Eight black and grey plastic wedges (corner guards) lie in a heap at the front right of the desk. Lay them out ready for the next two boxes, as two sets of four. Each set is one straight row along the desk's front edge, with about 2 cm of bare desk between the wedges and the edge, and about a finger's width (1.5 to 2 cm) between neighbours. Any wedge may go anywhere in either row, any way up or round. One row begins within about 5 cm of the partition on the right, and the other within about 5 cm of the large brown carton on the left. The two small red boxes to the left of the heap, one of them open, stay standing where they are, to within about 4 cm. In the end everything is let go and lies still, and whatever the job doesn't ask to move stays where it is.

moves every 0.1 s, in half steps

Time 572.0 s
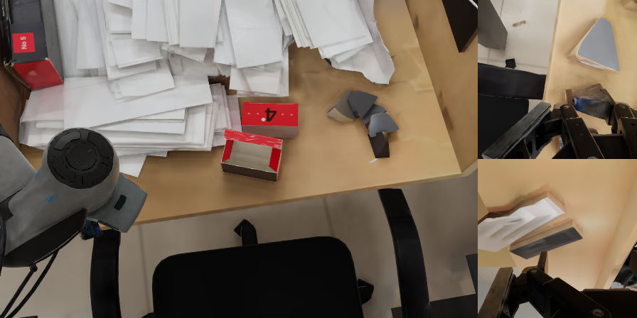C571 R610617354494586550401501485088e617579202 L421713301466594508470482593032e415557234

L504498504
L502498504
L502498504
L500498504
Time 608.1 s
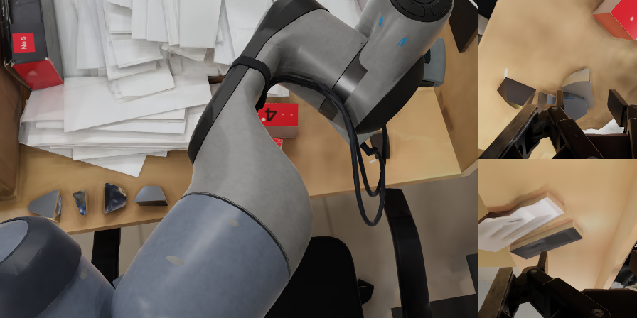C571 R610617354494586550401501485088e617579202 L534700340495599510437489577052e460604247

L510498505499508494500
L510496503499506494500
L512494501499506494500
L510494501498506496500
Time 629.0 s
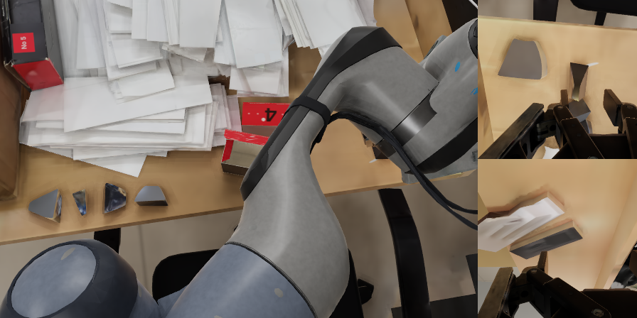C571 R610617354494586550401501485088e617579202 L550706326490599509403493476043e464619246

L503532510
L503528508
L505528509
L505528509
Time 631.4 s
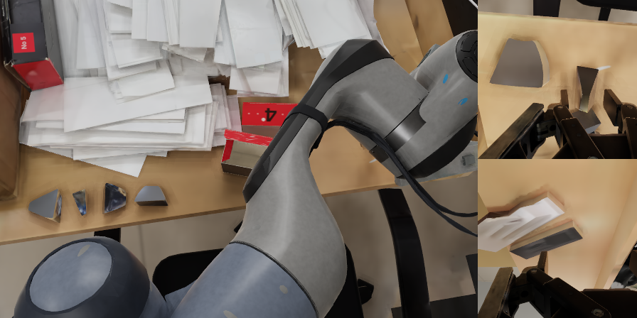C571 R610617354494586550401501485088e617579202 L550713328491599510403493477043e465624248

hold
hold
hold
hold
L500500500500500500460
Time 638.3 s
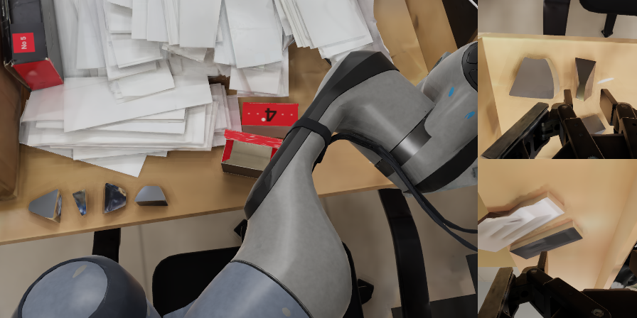C571 R610617354494586550401501485088e617579202 L554709324495599511402498479036e465620243

L480456520504468478507
L473460526505460472513
L468468523503458468507
L469478509502466474506
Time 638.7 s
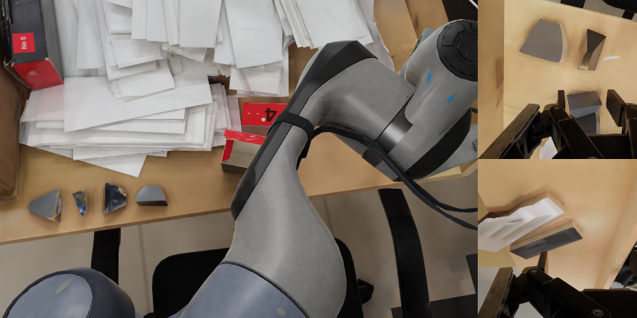C571 R610617354494586550401501485088e617579202 L553704331503599515408509462049e465616240

L469482505502470476505
L472486499500472478505
L476486500500474480505
L476490498500480484500
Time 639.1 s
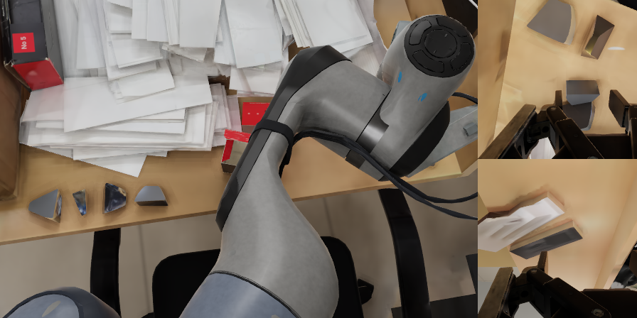C571 R610617354494586550401501485088e617579202 L551702333509598518414516452054e464613237

L478490498500482484500
L480490498501482484500
L480490498501482484500
L480492494499486488500
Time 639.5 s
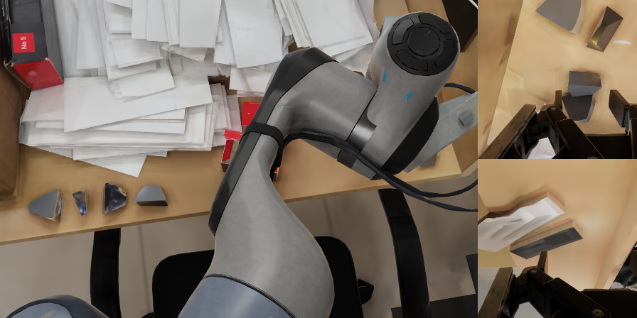C571 R610617354494586550401501485088e617579202 L549700336512597521419522446054e464612235

L481494492499488488500
L483494492499488488500
L485496491499490490500
L485498487499494492500
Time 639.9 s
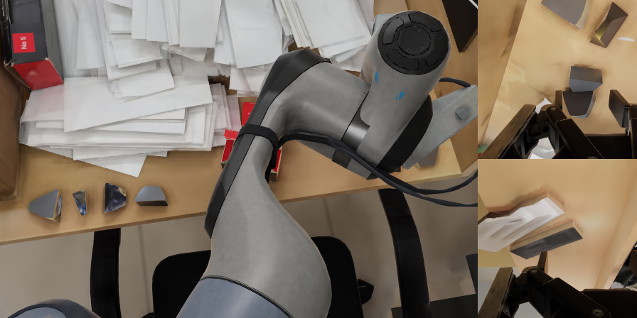C571 R610617354494586550401501485088e617579202 L548700337514597522422524442054e464611234

L485498485499496492500
L487498485499496494500
L487498485499496494500
L483500486
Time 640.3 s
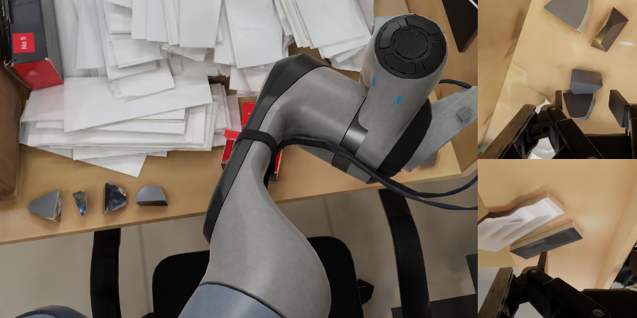C571 R610617354494586550401501485088e617579202 L549699336516596522423526442054e464610233

L481504492
L480506500
L486506505
L493504505
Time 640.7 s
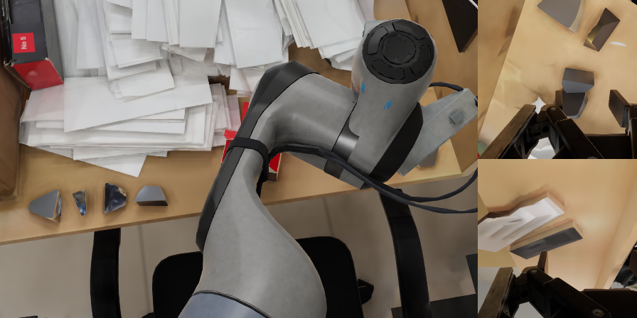C571 R610617354494586550401501485088e617579202 L547699334516596522424526440054e463609231

L500502504
L504502502
L506502503
L506502503
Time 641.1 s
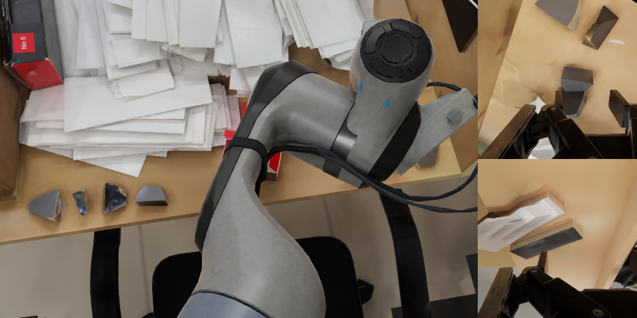C571 R610617354494586550401501485088e617579202 L546699335516596522424526441054e463609231

L506502503
L506502503
L506502503
L506502503
L506502503
L504502502
L504502502
L502504502
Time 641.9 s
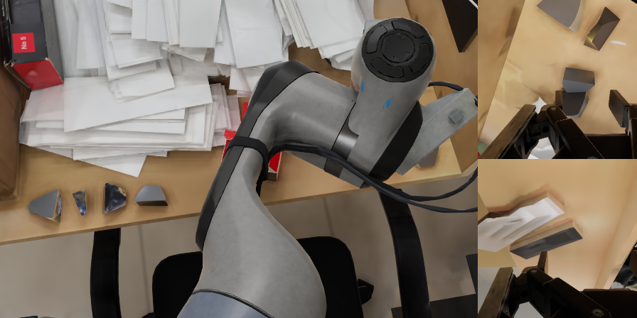C571 R610617354494586550401501485088e617579202 L547699335517596521424526441054e463609231

L500504502
L500504502
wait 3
L500508502
L499512506500500502500
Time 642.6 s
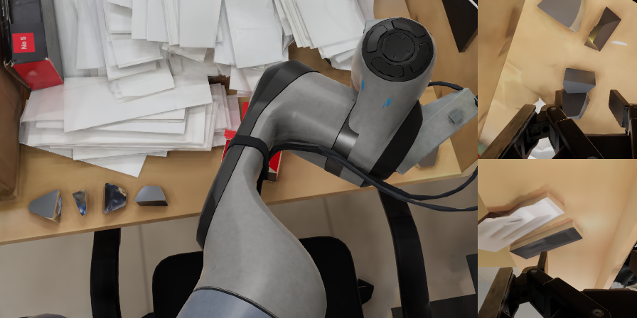C571 R610617354494586550401501485088e617579202 L547700335516596521424526441054e463609231

L501522508
L505530511
L507540511
L509544513
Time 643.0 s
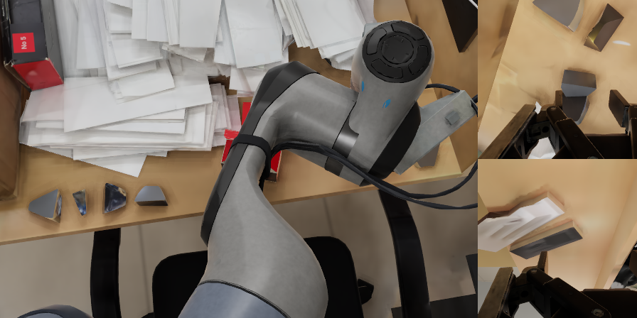C571 R610617354494586550401501485088e617579202 L547704336516597520423525441054e464612233

L509534511
L509530511
L511522509
L511518509
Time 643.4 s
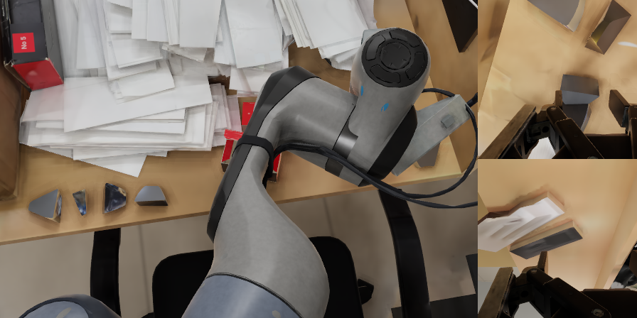C571 R610617354494586550401501485088e617579202 L547709337515597520423524441054e465615235

L509516507
L509514509
L507510507
L509508507
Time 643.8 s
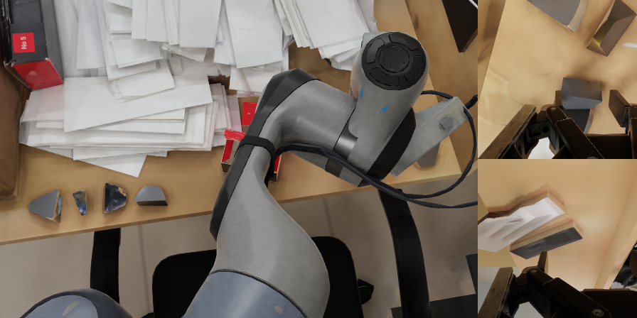C571 R610617354494586550401501485088e617579202 L548712338515597520423524441054e465617236

L509508507
L508506505
L508504505
L508500505
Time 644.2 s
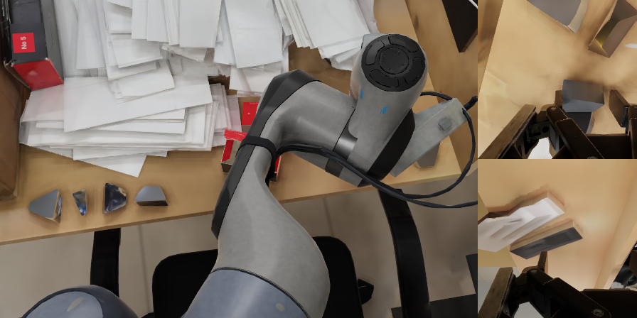C571 R610617354494586550401501485088e617579202 L548714338515597520423524441054e465618237

L508498505
L508496505
L506496503
L504496502
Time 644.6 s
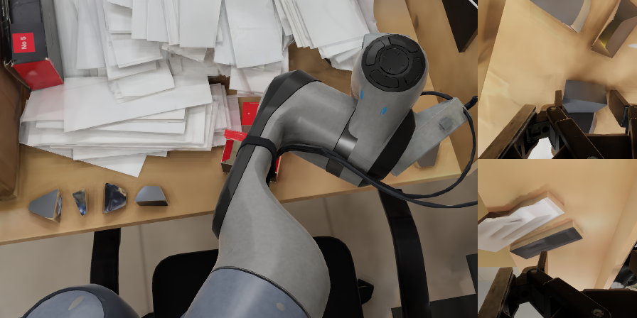C571 R610617354494586550401501485088e617579202 L549714338515597521423525442054e465618237

hold
hold
hold
hold
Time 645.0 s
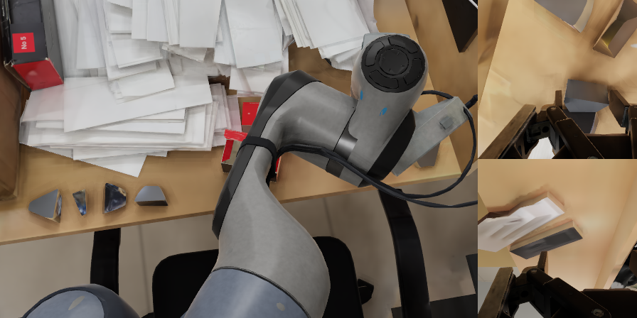C571 R610617354494586550401501485088e617579202 L549714339516596521423526441054e465618237

L500500498498500502460
L500500498498500502460
L500500498498500502460
L498500500498500502461
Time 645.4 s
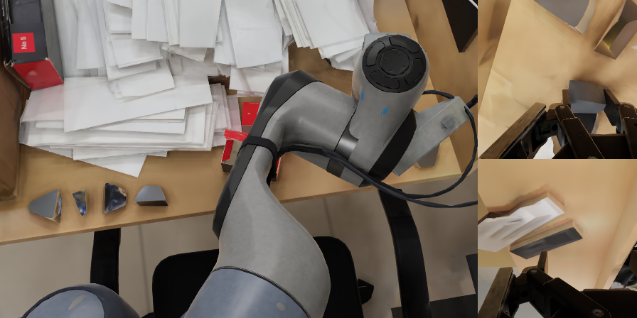C571 R610617354494586550401501485088e617579202 L549713338516596521424526441040e465618237

L496502500498500502461
L496502500500502502461
L496502498
hold
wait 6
